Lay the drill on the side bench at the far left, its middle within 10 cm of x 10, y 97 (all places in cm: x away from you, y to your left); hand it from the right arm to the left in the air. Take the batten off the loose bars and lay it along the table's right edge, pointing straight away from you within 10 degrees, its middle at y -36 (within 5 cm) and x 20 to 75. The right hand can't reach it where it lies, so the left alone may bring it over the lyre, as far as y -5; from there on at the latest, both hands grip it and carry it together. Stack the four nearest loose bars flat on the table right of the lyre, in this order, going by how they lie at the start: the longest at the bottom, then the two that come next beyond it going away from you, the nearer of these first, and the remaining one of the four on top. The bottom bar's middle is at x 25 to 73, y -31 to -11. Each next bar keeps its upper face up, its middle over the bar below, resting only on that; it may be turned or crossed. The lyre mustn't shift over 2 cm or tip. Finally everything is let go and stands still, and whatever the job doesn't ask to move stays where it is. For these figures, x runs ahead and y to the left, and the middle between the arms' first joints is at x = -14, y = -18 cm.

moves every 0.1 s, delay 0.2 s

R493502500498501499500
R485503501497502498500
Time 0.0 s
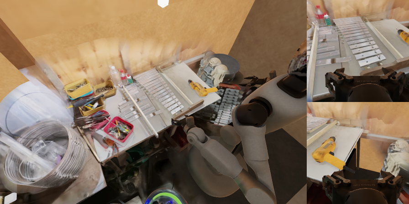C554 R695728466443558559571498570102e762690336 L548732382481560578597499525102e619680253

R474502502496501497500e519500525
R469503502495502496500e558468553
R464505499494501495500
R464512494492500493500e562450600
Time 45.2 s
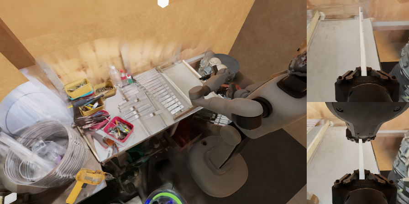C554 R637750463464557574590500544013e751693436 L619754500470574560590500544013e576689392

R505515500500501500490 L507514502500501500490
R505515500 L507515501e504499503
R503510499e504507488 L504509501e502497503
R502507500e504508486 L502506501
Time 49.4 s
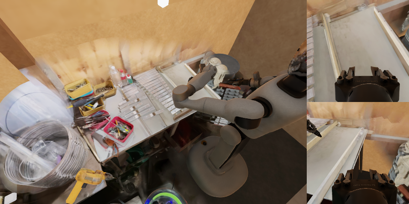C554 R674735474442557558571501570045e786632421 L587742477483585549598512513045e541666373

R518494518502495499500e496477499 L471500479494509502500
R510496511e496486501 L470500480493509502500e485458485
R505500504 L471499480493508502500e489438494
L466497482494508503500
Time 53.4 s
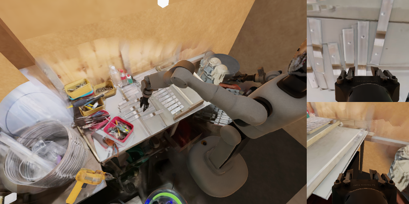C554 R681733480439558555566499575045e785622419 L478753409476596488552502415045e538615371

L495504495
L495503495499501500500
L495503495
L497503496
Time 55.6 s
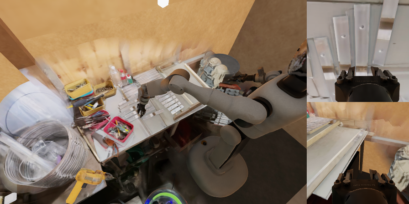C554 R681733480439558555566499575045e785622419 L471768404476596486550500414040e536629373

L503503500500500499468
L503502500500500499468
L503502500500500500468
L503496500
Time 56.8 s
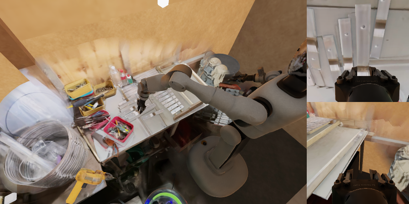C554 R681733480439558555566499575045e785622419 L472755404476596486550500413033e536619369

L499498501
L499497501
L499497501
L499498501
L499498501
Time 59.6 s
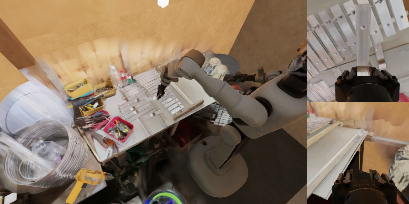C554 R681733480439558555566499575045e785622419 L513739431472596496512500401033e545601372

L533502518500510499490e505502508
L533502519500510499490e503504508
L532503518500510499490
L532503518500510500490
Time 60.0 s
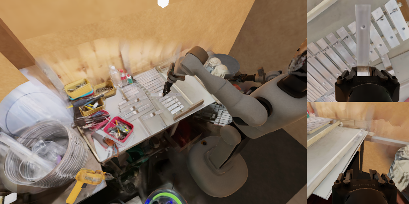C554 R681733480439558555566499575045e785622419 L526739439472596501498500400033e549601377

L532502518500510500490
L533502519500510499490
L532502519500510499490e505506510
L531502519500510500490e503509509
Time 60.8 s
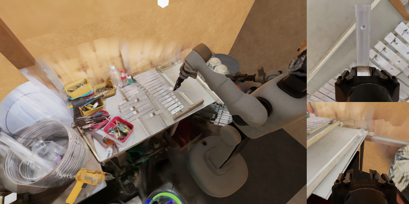C554 R681733480439558555566499575045e785622419 L552740456474596509468500405033e555604387

L531502520500510499490e500515509
L531502519500509499490
L531501519500510500490
L531501519500510499490e504515511
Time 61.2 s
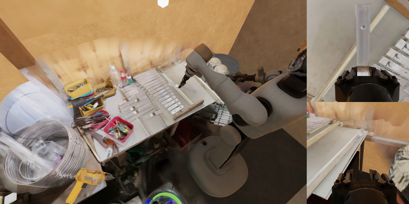C554 R681733480439558555566499575045e785622419 L564740463475596512456500410033e558607391

L530501519500509499490e500520509
L530504519500508499490
L530506519500509500490
L527513516500507500490e505524513
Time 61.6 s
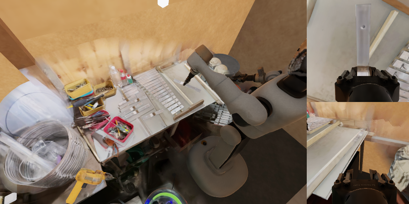C554 R681733480439558555566499575045e785622419 L576740470477596516444500417033e561612395

L524518515500505499490e501532511
L523525511
L520526512500501499490
L517529510500501500490e506536510
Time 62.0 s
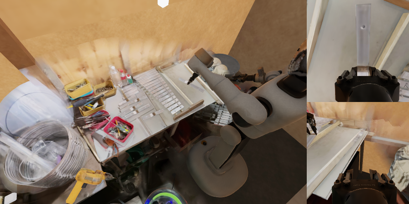C554 R681733480439558555566499575045e785622419 L587746477479596518436500423033e564621401

L512529509e501539506
L508521503
L504516503500500499490
L502516503
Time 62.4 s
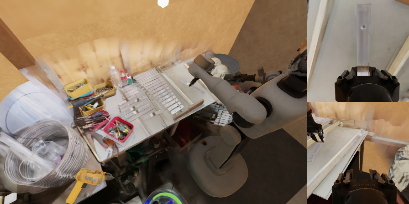C554 R681733480439558555566499575045e785622419 L593756480479596518435500424033e567633405

L503518500e496526498
L501513500e493526496
L501511498
L501509500
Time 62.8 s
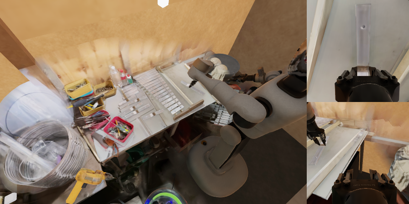C554 R681733480439558555566499575045e785622419 L594762481479596518435500424033e567640405

L500509500
L500508500e496516496
L500508499e495518495
L501508498
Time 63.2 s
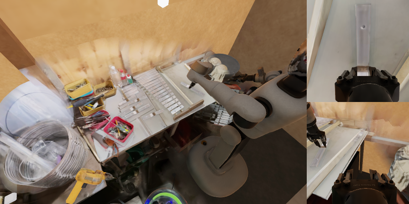C554 R681733480439558555566499575045e785622419 L594765481479596518435500424033e567644405

L501507499
L500504500500500500514
L501503499500501500514e498507498
L500502500500501500512e498506498
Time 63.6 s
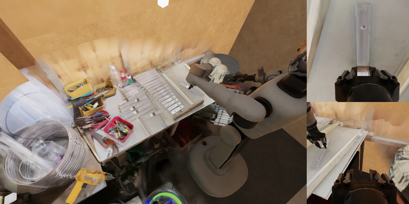C554 R681733480439558555566499575045e785622419 L594767481479596518435500424033e566648404

L501503497
L501502498
L501502498
hold
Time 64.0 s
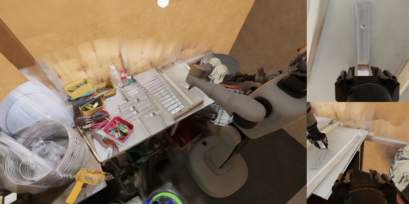C554 R681733480439558555566499575045e785622419 L594768481479596519434500424045e565650403

hold
hold
hold
hold
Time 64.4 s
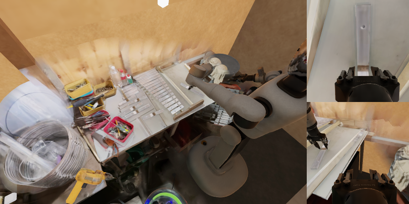C554 R681733480439558555566499575045e785622419 L594768481479596518434500425045e565649403

L498489499
L496478498500499500500
L490466496501497500500
L485462492501496500500e478487485
L476463487500495500500e473487480
L473466484500494499500
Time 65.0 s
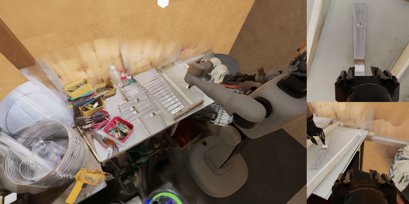C554 R681733480439558555566499575045e785622419 L591759479478596518437500423045e561645400

L472472484500493499500
L474478485500493500500
L483487489500495500500
L481492489501495500500
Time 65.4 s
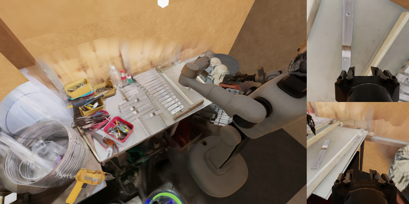C554 R681733480439558555566499575045e785622419 L579747473477596515445500417045e551639392

L475494485500492500500
L469496483500490500500
L470498485500491500500e488490485
L470499484500491500500e489490485
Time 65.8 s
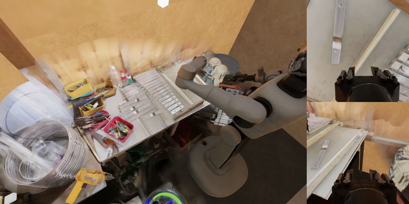C554 R681733480439558555566499575045e785622419 L569743468476596513453500412045e545637386

L469498485501490500500
L470499484500490500500
L470499484500491500500
L470499485500491500500
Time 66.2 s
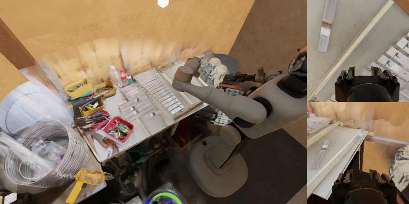C554 R681733480439558555566499575045e785622419 L556743461474596509466500406045e540635380

L468499484500490500500
L469499484500490500500
L468498484500490501500
L469499484500490501500e494493487
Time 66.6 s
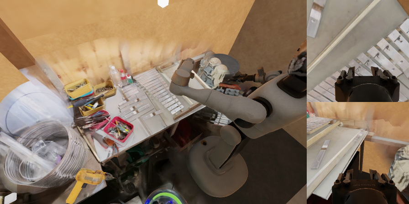C554 R681733480439558555566499575045e785622419 L544743455474596506479500402045e536634373

L469499485500490500500e494493487
L467498485501490500500
L467498485501489500500
L468499485500490500500
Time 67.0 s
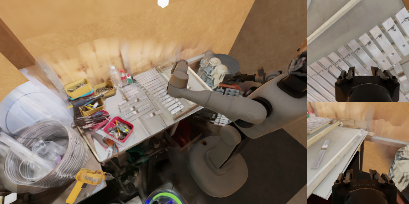C554 R681733480439558555566499575045e785622419 L531743448473596502492500400045e533633368

L468499485500490501500
L468499484500490501500
L468499484500490500500
L468499484500489500500
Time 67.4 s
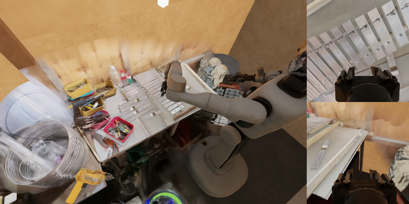C554 R681733480439558555566499575045e785622419 L517743441472596498508500400045e530633362

L467499483500489500500
L468500483500490500500
L468500483500490500500
L469500483500490500500
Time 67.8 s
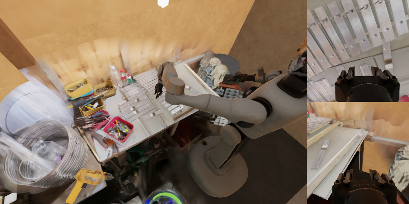C554 R681733480439558555566499575045e785622419 L505742436473596495521500402045e529634358

L468500483500490500500
L468502483500490500500e499499498
L468504484500491500500e500500500
L467506485500492501500
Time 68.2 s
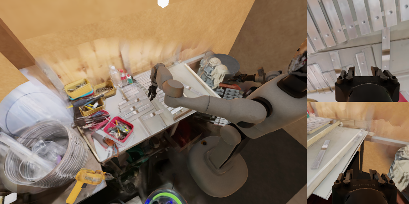C554 R681733480439558555566499575045e785622419 L493743429475596491534500406045e528635355

L469509485500493501500
L471514484500494500500
L473514486500495500500
L481509491500496501500
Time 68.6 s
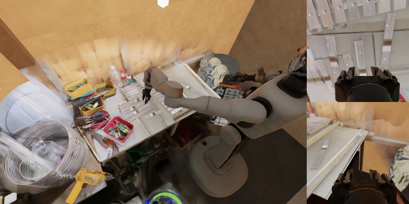C554 R681733480439558555566499575045e785622419 L481746423475596488543500410045e528637355

L486506495501497501500
L488507496501498500500
L487507493500497500500
L489505495
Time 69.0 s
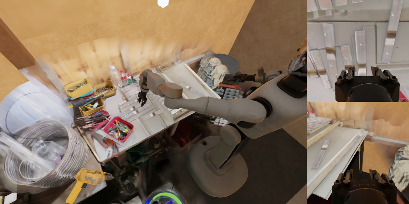C554 R681733480439558555566499575045e785622419 L474750419476596487547500412045e528640356

L493503499
L495503500
L495503500501499500500
L495503499
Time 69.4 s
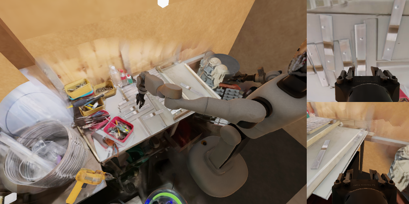C554 R681733480439558555566499575045e785622419 L470752416476596486550500413045e528641356

L495502499
L495502499500499500500
L495503499
L497502500
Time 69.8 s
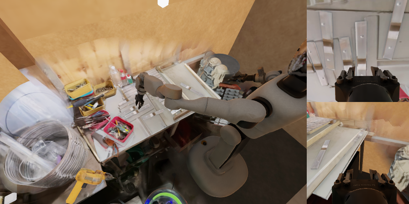C554 R681733480439558555566499575045e785622419 L468753415476596486550500414045e528642357

hold
L500500502
L501500503
L501500503
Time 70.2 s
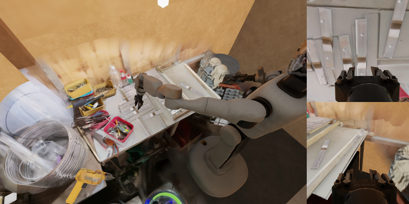C554 R681733480439558555566499575045e785622419 L467754415476596485551500414045e529643357

hold
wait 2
L500506500
L500513500
L501519499
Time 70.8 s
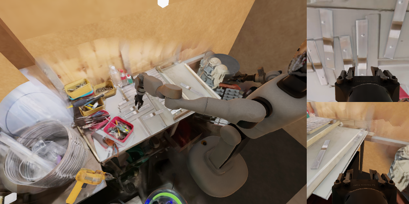C554 R681733480439558555566499575045e785622419 L467754415476596486551500414045e529644358

L500521500
L500521500
L499520499
L499515499
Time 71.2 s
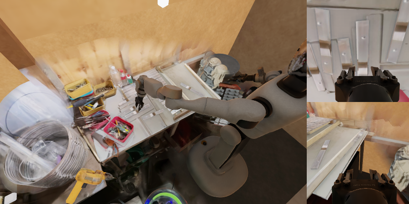C554 R681733480439558555566499575045e785622419 L467762416476596486551500414045e530647360

L499512499
L499508500
L500506500
L499502500500499500460
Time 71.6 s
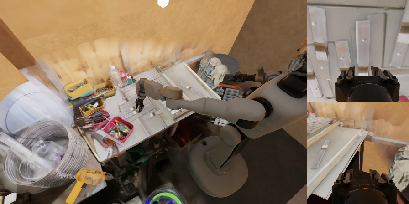C554 R681733480439558555566499575045e785622419 L467768415476596486551500414045e531651362

L501502499500500500460
L501502500500500500465
L502502500500500500468
L502502499500500500468
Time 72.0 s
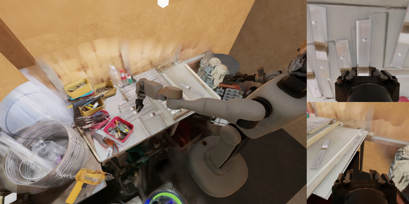C554 R681733480439558555566499575045e785622419 L467768416476596486552500414033e532652363

L502502499500501499468
L502496500
L501489499
L501476500
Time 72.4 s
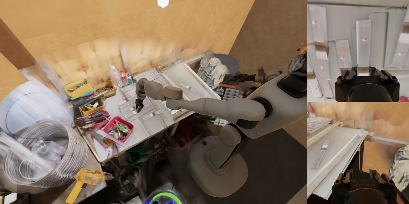C554 R681733480439558555566499575045e785622419 L467768416476596486551501414033e531651362

L498467500
L499468501
L500472500
L500483500
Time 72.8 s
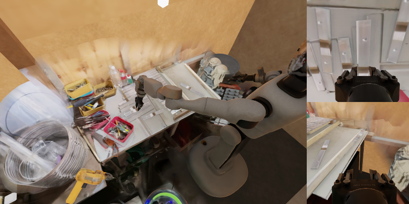C554 R681733480439558555566499575045e785622419 L467759416477596486551500414033e530647359

L500493500
Le499503497
L499499498
hold
